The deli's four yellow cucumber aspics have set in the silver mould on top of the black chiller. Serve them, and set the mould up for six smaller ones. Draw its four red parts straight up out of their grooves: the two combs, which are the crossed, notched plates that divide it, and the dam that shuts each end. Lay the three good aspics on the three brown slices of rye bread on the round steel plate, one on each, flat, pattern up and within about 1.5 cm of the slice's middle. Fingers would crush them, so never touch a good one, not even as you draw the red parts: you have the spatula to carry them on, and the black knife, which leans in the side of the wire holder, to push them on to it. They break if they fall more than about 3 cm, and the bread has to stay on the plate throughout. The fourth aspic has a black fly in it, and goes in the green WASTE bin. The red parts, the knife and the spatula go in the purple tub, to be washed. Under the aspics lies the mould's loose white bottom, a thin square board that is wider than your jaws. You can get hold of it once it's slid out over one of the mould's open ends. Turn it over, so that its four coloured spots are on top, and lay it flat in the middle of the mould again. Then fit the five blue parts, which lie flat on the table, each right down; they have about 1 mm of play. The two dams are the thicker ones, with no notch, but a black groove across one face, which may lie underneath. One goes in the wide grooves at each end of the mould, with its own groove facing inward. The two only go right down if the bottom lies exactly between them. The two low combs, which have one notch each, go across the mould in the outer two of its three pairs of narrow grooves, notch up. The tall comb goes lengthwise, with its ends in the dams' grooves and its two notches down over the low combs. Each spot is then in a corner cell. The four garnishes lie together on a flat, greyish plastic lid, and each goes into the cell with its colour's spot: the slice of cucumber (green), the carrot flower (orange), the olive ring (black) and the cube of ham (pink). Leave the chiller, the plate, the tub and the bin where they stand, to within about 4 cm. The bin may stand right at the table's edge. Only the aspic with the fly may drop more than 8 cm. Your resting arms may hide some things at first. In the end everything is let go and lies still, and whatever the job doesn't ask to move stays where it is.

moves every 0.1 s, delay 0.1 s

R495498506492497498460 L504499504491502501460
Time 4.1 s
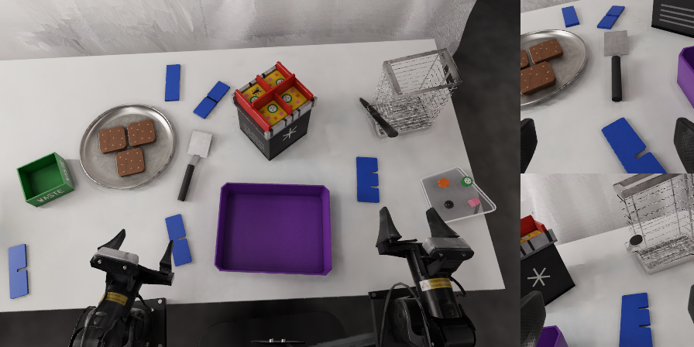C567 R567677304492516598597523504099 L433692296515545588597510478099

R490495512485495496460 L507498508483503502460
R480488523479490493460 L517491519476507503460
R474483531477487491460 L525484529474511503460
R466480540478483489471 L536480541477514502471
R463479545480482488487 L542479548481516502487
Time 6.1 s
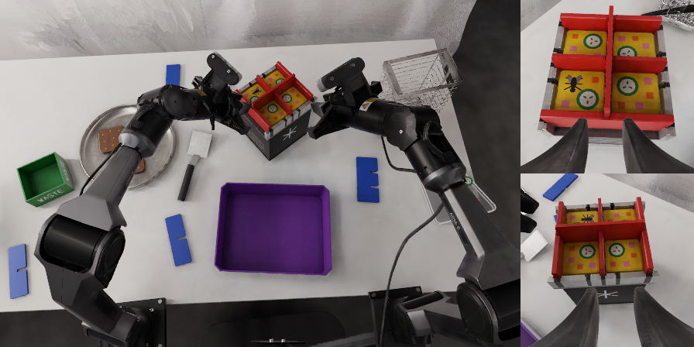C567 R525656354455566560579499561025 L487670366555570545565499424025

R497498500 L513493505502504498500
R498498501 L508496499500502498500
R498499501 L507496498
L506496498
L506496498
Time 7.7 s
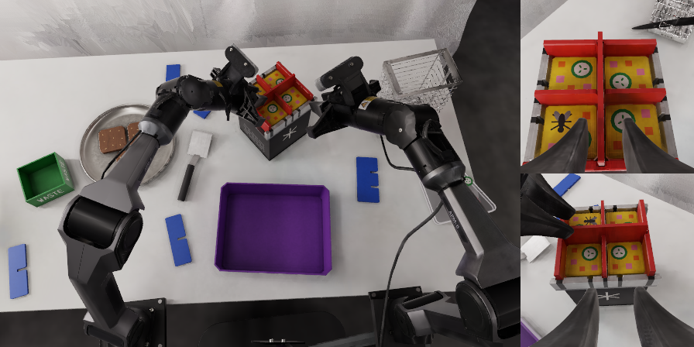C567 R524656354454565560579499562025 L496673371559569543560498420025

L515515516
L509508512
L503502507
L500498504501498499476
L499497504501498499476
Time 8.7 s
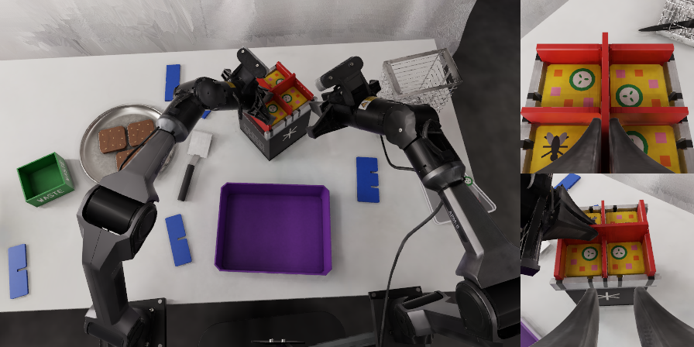C567 R524656354454565560579499562025 L500679375558568545562499421005

hold
hold
hold
L499483500
L499467500
L498454500
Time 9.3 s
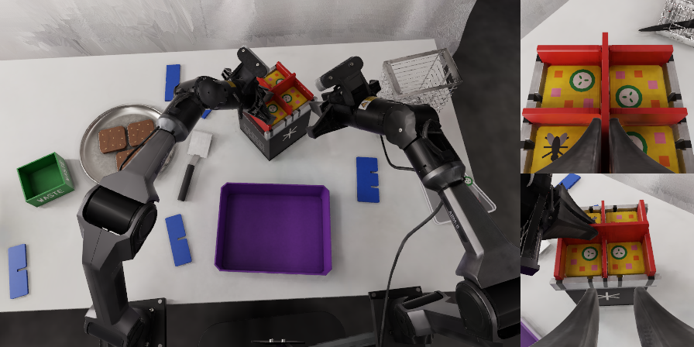C567 R524656354454565560579499562025 L500677375558569544562499421005

L497448500
L495457487499498498496
L493470473497497498496
L491491452493494498496
L491506437490493498496
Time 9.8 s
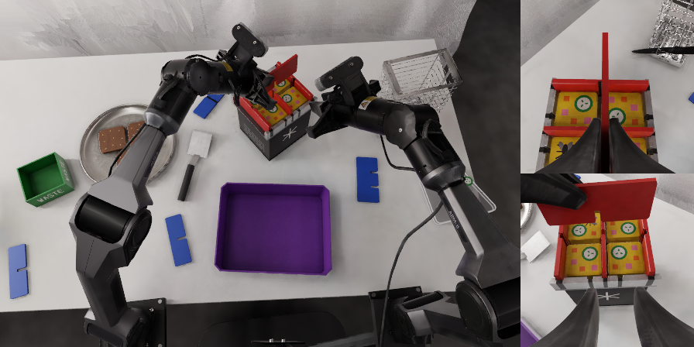C567 R524656354454565560579499562025 L500660371559567545563497423005

L491514430490491497496
L490515430491491496496
L490513431491490495496
L490513432491490495496
L490515431491489496496
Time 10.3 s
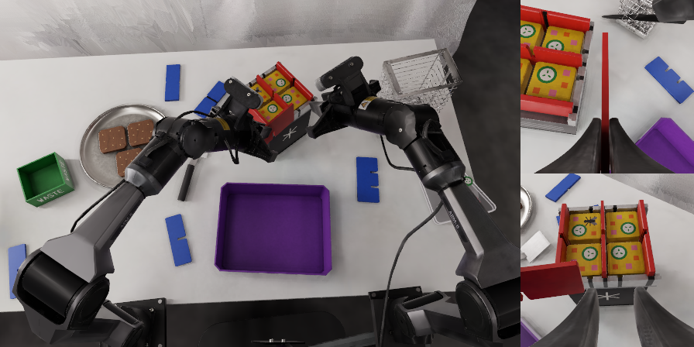C567 R524656354454565560579499562025 L498664341557571541571483431005

L489518431491489496496
L490525438493490496496
L490531446494491497496
L493540460496492497496
L494546470498494498496
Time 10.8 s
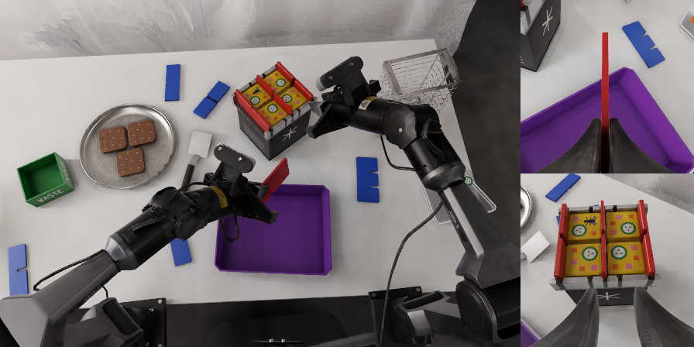C567 R524656354454565560579499562025 L496672313555573540578473443005

L496555483500496499496
L497561491
R490508511499500499500 L499559497500499499496
R479516522497500498500 L500557498498500499496
R470524532496500497500 L500548499
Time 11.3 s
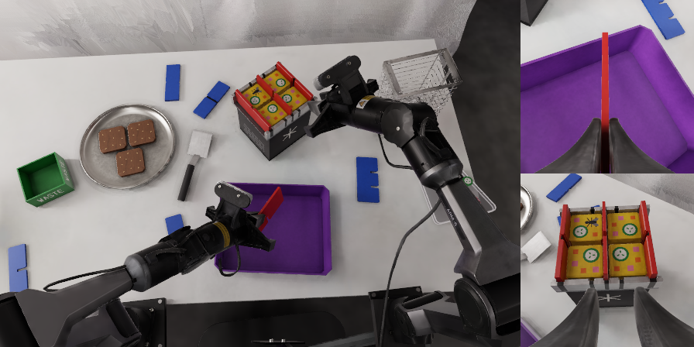C567 R522657356453566559578500563025 L495694306554573542580471448005

R468528538497501497500 L499542499
R473523534498501497500 L498535500
R478518529499501497500 L497531501
R488508518 L497521501
R496502509 L496513500
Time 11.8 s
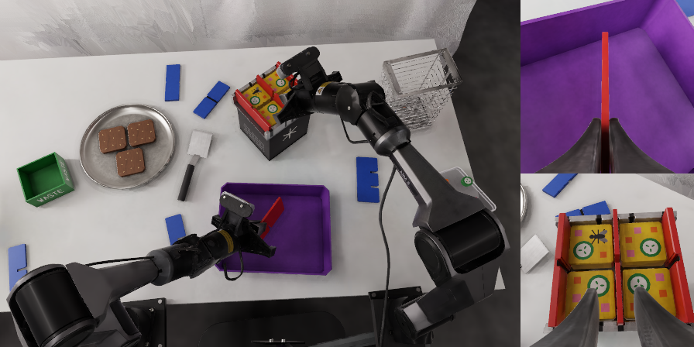C567 R509668367456571554578501563025 L495709305555573541580469448005

R501499503 L496507500
R502498502 L496506499
R502498502 L495506499
R502499502 L495506499
L496505499
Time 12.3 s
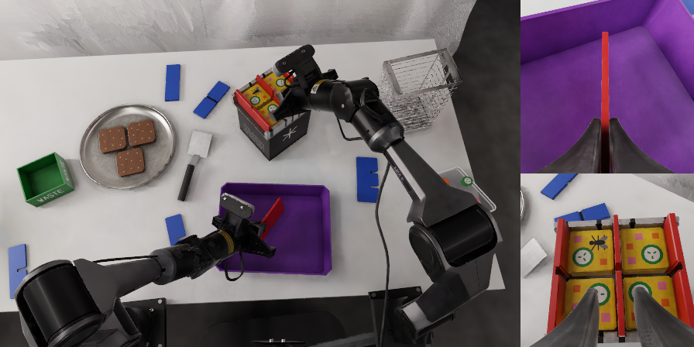C567 R508668368456571555578500563025 L495710305555573541580469448005

L497504500
L498502501
hold
hold
hold
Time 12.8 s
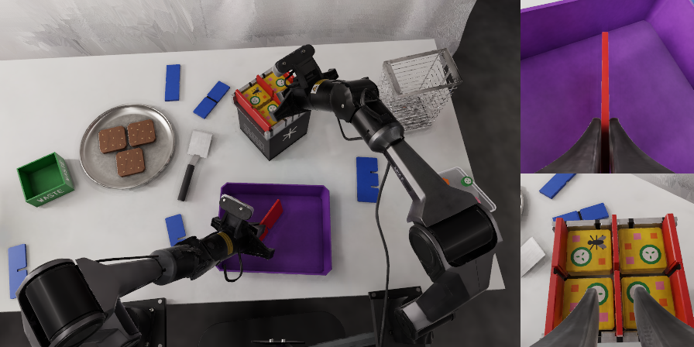C567 R508668369457572555578499563025 L495711305554573541580470448005

R496510508 L500500500499500500522
R491520516 L500500500499500500522
R487527521 L499488499500500500516
R486529522500501500500 L498476499
R486522519 L496456499
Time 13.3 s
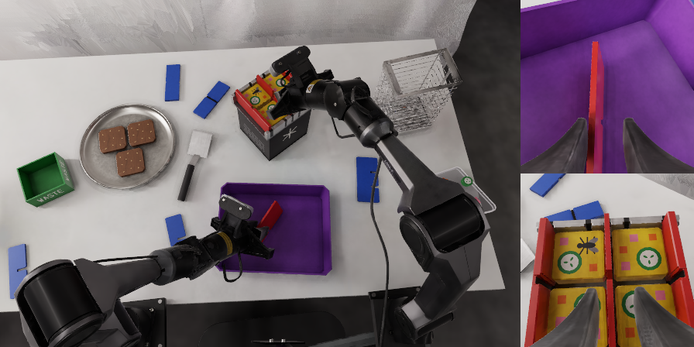C567 R507675374458572555579499562025 L494710304554574540580470448026

R486517516 L495441500501499499500
R490508510 L488445504503498499519
R494502505 L483456507504497500519
R497498501501499501476 L474475514506496500510
R497496500501499501476 L468487519508494500500
